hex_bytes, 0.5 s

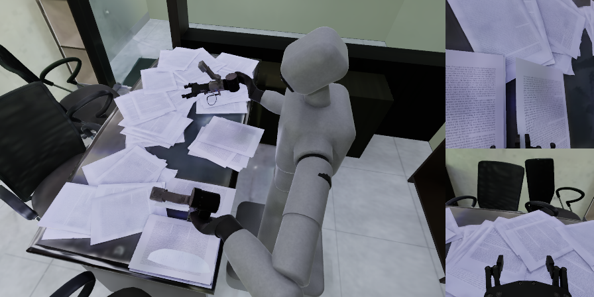R -188 839 1161, -97 25 7, 6 -4 100, 71. L -112 902 504, -27 88 39, 17 -35 92, 8. Camera 1005, 1 74 67, 100 -1 0

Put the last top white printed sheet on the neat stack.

8008008008008008000009034AB7297FA7FC820FFF
